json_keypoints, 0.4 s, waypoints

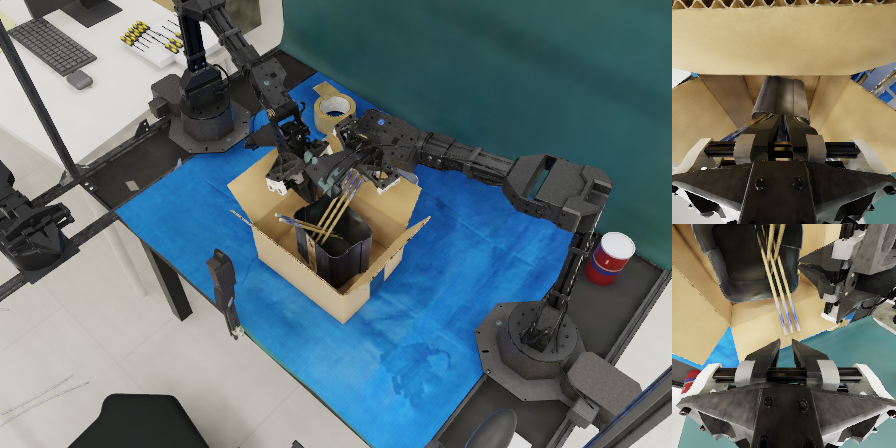R 8 -36 238, 31 28 -91, 16 93 34, 15. L -65 50 143, -4 -33 -94, 100 2 -5, 0. Camera -617 -523 1074, 46 41 -79, 67 -74 0
{"right": {"points": [-29.5, -70.3, 346.9, 4.9, -52.5, 232.0, 10.4, -20.1, 243.9]}, "left": {"points": [-60.0, 89.1, 256.2, -55.3, 50.0, 142.4, -75.2, 49.6, 143.5]}}

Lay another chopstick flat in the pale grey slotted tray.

{"right": {"points": [-70.6, -77.0, 306.0, -21.7, -52.4, 197.7, -28.5, -18.6, 208.3]}, "left": {"points": [-59.1, 88.5, 252.0, -54.3, 52.0, 137.3, -74.3, 51.5, 138.4]}}
